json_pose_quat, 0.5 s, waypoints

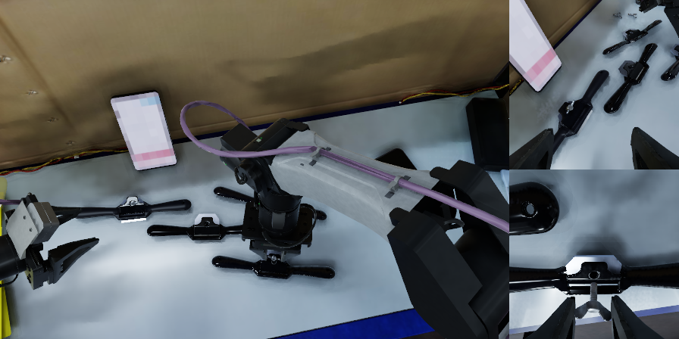R 268 -13 48, -32 9 -94, -29 -96 1, 24. L 349 272 111, 36 -83 -44, -91 -40 1, 53. Camera 112 50 739, 41 -8 -91, -19 -98 0
{"right": {"position": [0.268, -0.013, 0.048], "rotation": [0.019, -0.975, 0.146, 0.167], "gripper": 0.024}, "left": {"position": [0.349, 0.272, 0.111], "rotation": [0.293, 0.711, -0.461, 0.443], "gripper": 0.053}}

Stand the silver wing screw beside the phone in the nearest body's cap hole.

{"right": {"position": [0.268, -0.013, 0.044], "rotation": [0.019, -0.975, 0.144, 0.168], "gripper": 0.018}, "left": {"rotation": [0.292, 0.711, -0.463, 0.441], "gripper": 0.052}}
